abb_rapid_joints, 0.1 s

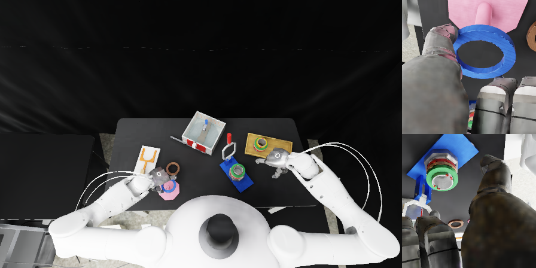R joints 76 -90 15 118 -123 18 31, 345 -272 238, 1 0 -100, -74 -67 0, 85, tips -53 -54 197, -49 -152 196, -18 -80 94, 2 -80 88, 23 -81 82. L joints 85 -84 -23 118 -129 2 9, 297 244 106, 0 -1 -100, 78 -62 1, 75, tips -50 60 197, -51 151 197, -17 77 97, 3 78 91, 24 78 85. Camera 8 50 1295, 45 1 -90, 0 -100 -1
T_ROB_R: MoveAbsJ [75.7,-90.2,14.7,118.4,-122.9,17.5,31.5], vmax, fine, tool0;
T_ROB_R: g_MoveTo 84.8;
T_ROB_R: Set_thumb [-52.7,-53.7,196.7];
T_ROB_R: Set_index [-49.5,-152.1,196.0];
T_ROB_R: Set_middle [-18.3,-79.7,94.0];
T_ROB_R: Set_ring [1.8,-80.4,87.7];
T_ROB_R: Set_little [23.1,-80.8,81.7];
T_ROB_L: MoveAbsJ [85.3,-83.9,-23.5,118.3,-129.4,1.9,8.6], vmax, fine, tool0;
T_ROB_L: g_MoveTo 75.4;
T_ROB_L: Set_thumb [-50.2,60.1,197.4];
T_ROB_L: Set_index [-51.1,150.6,196.9];
T_ROB_L: Set_middle [-17.2,77.3,97.4];
T_ROB_L: Set_ring [2.6,77.6,91.5];
T_ROB_L: Set_little [24.0,78.4,84.9];

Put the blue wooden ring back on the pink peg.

T_ROB_R: g_MoveTo 86.1;
T_ROB_R: Set_thumb [-52.4,-54.6,196.9];
T_ROB_R: Set_index [-49.3,-151.6,196.1];
T_ROB_R: Set_little [23.0,-80.9,81.7];
T_ROB_L: MoveAbsJ [84.7,-85.9,-22.3,118.5,-129.8,1.9,10.1], vmax, fine, tool0;
T_ROB_L: g_MoveTo 71.3;
T_ROB_L: Set_thumb [-50.4,59.7,197.4];
T_ROB_L: Set_ring [2.6,77.6,91.4];
